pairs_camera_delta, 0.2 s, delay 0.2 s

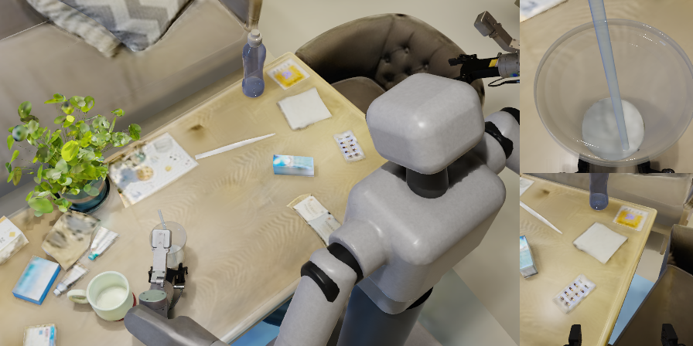R 472 -251 1631, -73 0 69, 46 -74 49, 70. L -226 240 1651, 1 -24 97, 100 1 0, 45. Camera 1521, 0 -56 -83

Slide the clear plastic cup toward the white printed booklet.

L: position x=+6 y=-21 z=+15 rotation rx=+0.2 ry=+1.3 rz=+2.3 grip=-1
